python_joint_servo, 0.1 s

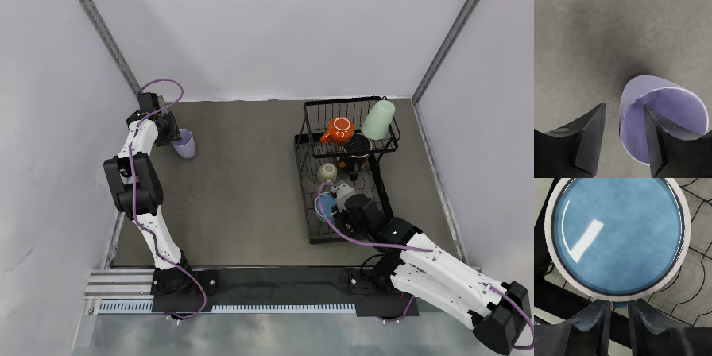R joints 42 41 26 -34 8 7, 165 -181 81, 57 34 -75, 52 -85 1, 14. L joints 11 116 95 -34 2 -6, 490 392 95, 55 7 -83, 27 -96 9, 38. Camera -154 20 962, 48 3 -88, 0 -100 -3
right.servo_j([0.740, 0.708, 0.454, -0.598, 0.145, 0.125])
right.gripper.move(0.014)
left.servo_j([0.198, 2.033, 1.652, -0.585, 0.033, -0.112])
left.gripper.move(0.038)

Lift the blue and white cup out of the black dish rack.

right.servo_j([0.738, 0.705, 0.467, -0.611, 0.142, 0.124])
right.gripper.move(0.000)
left.servo_j([0.199, 2.035, 1.658, -0.587, 0.035, -0.113])
left.gripper.move(0.040)
